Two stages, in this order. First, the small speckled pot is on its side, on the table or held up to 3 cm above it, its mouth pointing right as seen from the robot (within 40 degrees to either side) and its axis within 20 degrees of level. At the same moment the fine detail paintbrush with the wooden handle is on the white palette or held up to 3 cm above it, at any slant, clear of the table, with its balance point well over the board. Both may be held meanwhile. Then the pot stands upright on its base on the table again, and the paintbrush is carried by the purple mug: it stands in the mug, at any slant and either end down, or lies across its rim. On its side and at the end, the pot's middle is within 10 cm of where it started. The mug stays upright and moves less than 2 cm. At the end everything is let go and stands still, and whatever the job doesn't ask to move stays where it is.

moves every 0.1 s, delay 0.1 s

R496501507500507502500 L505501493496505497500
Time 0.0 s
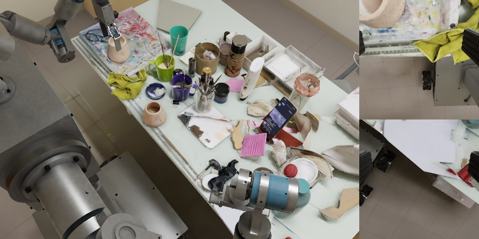C559 R544727307516598515595489472093e537702253 L432736482502600502562500422093e385705467

R493503514500515504500 L512502486492510494500
R487505523500522506487e503500530 L518504478489516490500
R483506530500529508488e502499535 L522505472487521486500e482506502
R482506532500529509483 L523505470487521484500e479507502
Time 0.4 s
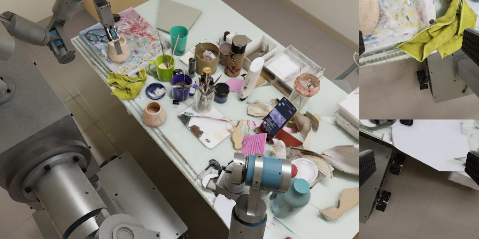C559 R540728315512599511584496446084e537702263 L437737475512598487544483412093e383707466

R481506533501530509491 L523505470488521484500
R481506533501531509485 L523505469487521484500
R481506532500530509490e491502530 L523504469486521485500
R480507532500530509485e492501525 L522505470490520483500
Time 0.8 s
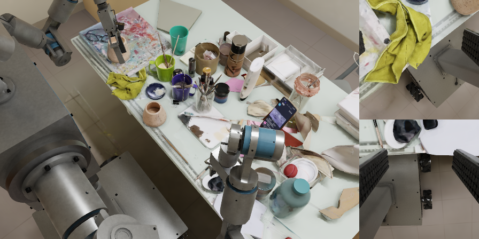C559 R532731329503600509550506414064e533705280 L447740462526589462505460408093e376711464

R481507533500530509491 L520506470493518481500
R481509532500531509488 L517509470497514478500
R480510532500531509493 L515510470501512474500
R481518532500530509494e481512512 L513512469502511474500
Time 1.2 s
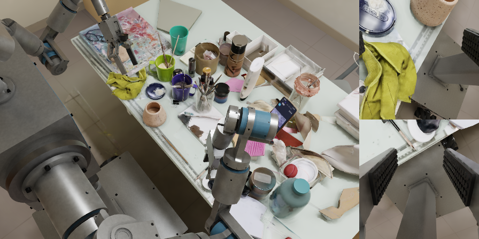C559 R524734341495599509510510401049e528707290 L454742451537577449470457415093e371717458

R482525531500530509500e480515504 L514512470502510474500
R483529529500530509500 L514512470502511473500
R482531530500530509500 L513512470502511474500
R482532529500530509500 L513513473501507478500
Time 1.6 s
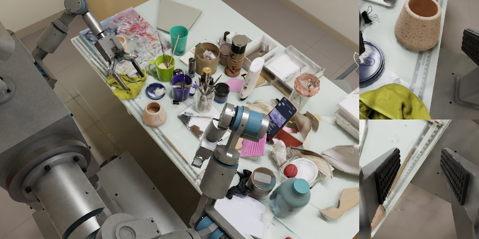C559 R515744356486598515457508410043e516714294 L460748436557558442437485424093e359728440

R482531529500529509500 L514514477500503482500
R486530522500522507500 L514516483498499490500
R490529515500514504500 L514517487497495496500
R495522508499507502500 L512514491498495497500e502504474
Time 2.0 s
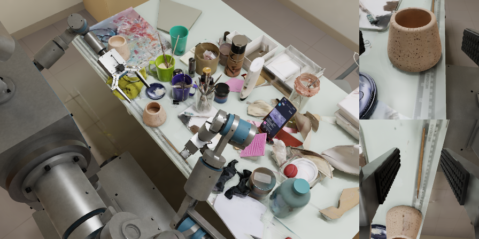C559 R509757368482596523427502432043e504721295 L465754426567544439433500426093e354732427

R498516502 L509511494498496498500e503503480
R500509500 L506505498
R501504500 L502501500
R502502499
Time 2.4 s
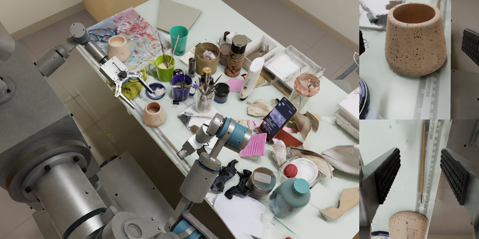C559 R507762369481595523424500435043e501723293 L468758424570541441436500423093e354733420

R501502499 L502499501
R501502499 L502499501
R501501499
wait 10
R498503502500500500494 L503501497
R495506504500501500494 L506502495
R491510507500501500487 L510503491
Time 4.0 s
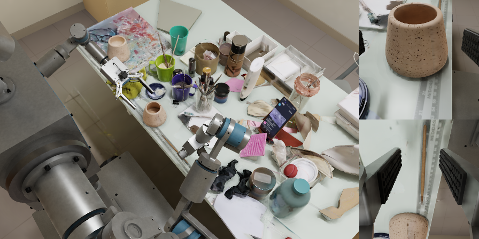C559 R507763370481596523424500435039e500723293 L469759423570541442436500423093e355733419

R488512509500501500491 L513503488
R489512508500501500489 L514504488
R491512506500500500494 L513505489
R495511503500500500495 L511505490
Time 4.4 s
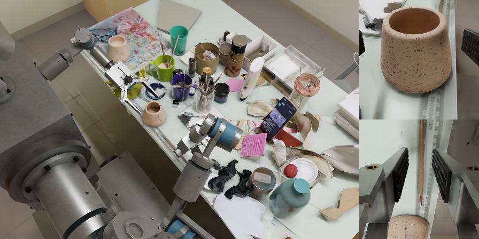C559 R503767373482596523423500436026e497725293 L474760419570541442436501423093e357734417

R498510502 L511505491e499500503
R499507501 L510506492e497500505
R500505500 L509506492
R500503500 L507504494
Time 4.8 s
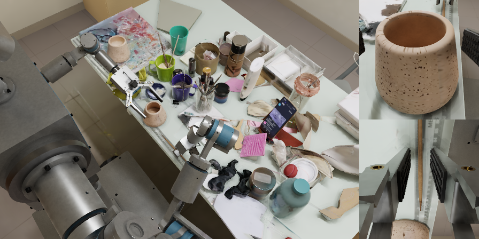C559 R502772374482596523423500437021e495726292 L479762415570540442436501423093e358734417

L505503495
L502502498
Le496500506
Le496500506
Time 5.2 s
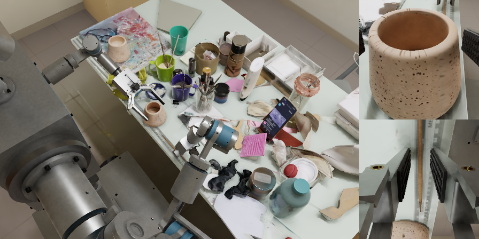C559 R501772374482596523423500437021e494726292 L481764413570541442436500423093e359734416

hold
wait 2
R500501500
R500502500
R500502499
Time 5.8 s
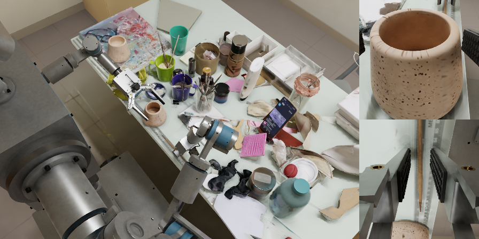C559 R501772374481596523423500437021e494726292 L481764414570541442436501423093e358734417

R500502500
R500502500
R501502500
R500503500
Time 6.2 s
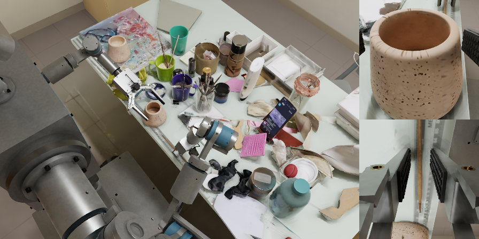C559 R501773374481595523423500437021e494726292 L481764413570541442436501423093e358734417

R500503500
R500503500
R500500500
R500500500
R500500500
R500499499
R500499499
hold
R500500500500500500480 L501500500500500500460
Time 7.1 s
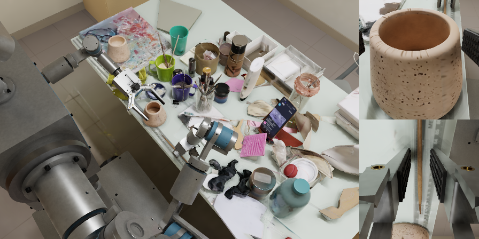C559 R501774374481595523423500437021e494726291 L481764413570541442436501423093e358734417

R500501500500500500480 L500500500500500500460
R500501500500500500493 L500500500500500500460
L501500500500500500460
L500500500500500500460
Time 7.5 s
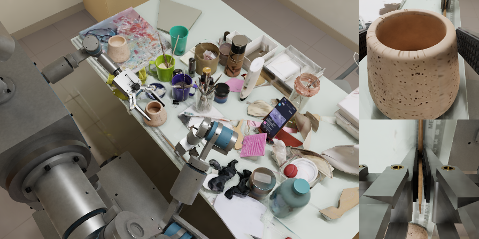C559 R501774374481595523423501437004e494726291 L481764413570540442436500423082e358734417

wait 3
R500497500 L500495500503500504490
R500493500 L500490500506500508490
R501489500 L499490500510500512490
R504485502 L498491500514500515490
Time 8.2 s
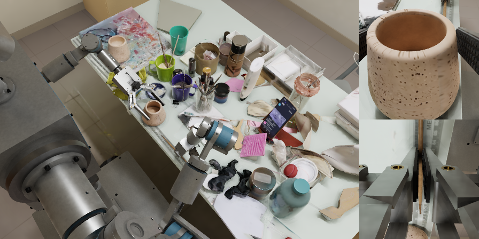C559 R501772373482596523423500436004e495726292 L480762413566551445437498423082e361733419

R511487507 L498493500515501516490e527494524
R516489510 L498495502515501517490e533491529
R519491512 L497498505516501517490
R521493513 L497498504516501516490
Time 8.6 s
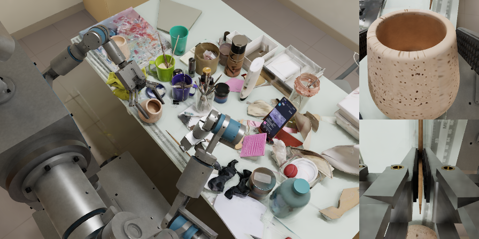C559 R507767376482596522422500437004e499723296 L479760413549577458437498423082e373730428

R522495514500502500497 L496499505515501517490
R523497515 L495500505515501517490e543477520
R524499515500502500497 L494501506515501517490e541474519
R524499515 L494501508515501517490
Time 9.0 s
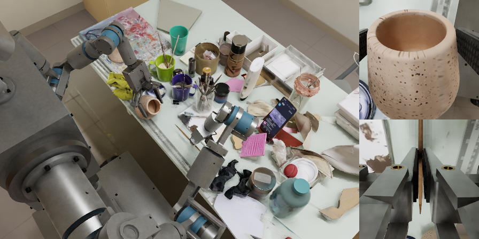C559 R516766382482596523421500438004e505718301 L476761415525594478437499423082e393722434

R524499515501502500497 L494501509515500517490
R524499515501503500497 L493502509515500517490e538470504
R524499515 L493503509515501517490e535468504
R525499515500502500497 L492503511514501516490
